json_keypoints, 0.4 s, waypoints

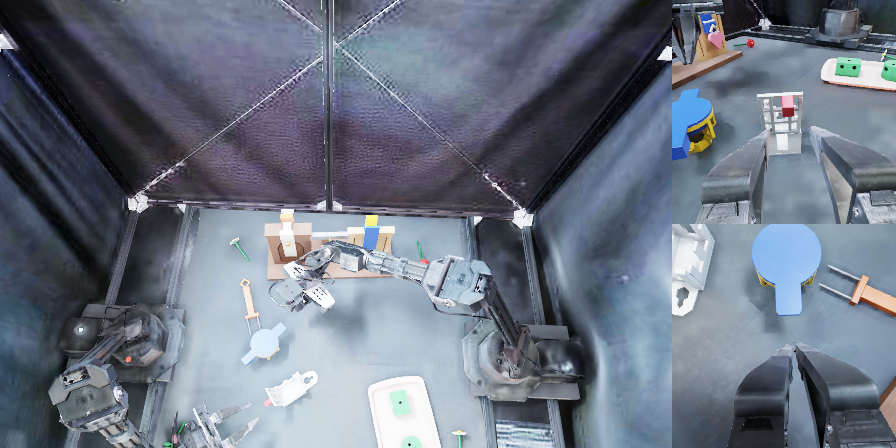R 85 77 99, -46 43 -78, 69 73 0, 0. L -165 157 95, 57 -82 -9, -82 -57 0, 29. Camera -240 -37 1267, 44 1 -90, 4 -100 1
{"right": {"points": [140.5, 25.7, 192.2, 78.6, 70.1, 99.0, 92.3, 84.7, 98.9]}, "left": {"points": [-233.3, 254.9, 106.2, -185.2, 142.7, 95.6, -144.7, 171.0, 95.4]}}

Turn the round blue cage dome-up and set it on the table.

{"right": {"points": [135.3, 27.4, 196.8, 72.4, 72.4, 104.5, 86.1, 87.0, 104.4]}, "left": {"points": [-233.3, 254.9, 106.1, -185.4, 142.6, 95.5, -144.5, 171.1, 95.3]}}
